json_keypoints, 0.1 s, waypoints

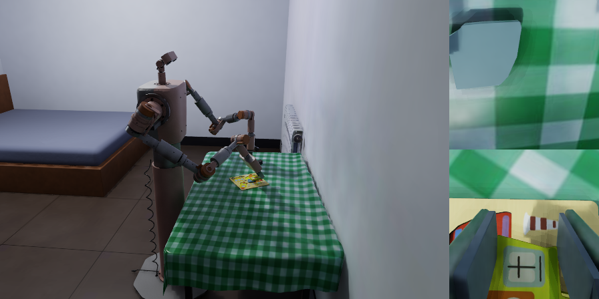R 539 31 48, 51 27 -82, 49 -87 2, 28. L 473 257 54, 1 -19 -98, -1 -98 19, 78. Camera 513 -1776 863, -10 93 -34, 99 10 0
{"right": {"points": [477.9, -1.3, 146.4, 527.3, 51.7, 47.8, 550.5, 10.2, 48.6]}, "left": {"points": [471.5, 280.5, 171.5, 472.5, 209.3, 63.2, 473.9, 305.4, 44.3]}}

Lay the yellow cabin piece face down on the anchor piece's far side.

{"right": {"points": [470.8, -9.2, 151.3, 522.1, 51.9, 59.2, 545.0, 16.3, 58.1]}, "left": {"points": [470.1, 287.1, 178.0, 471.7, 204.0, 78.5, 472.2, 297.4, 48.8]}}
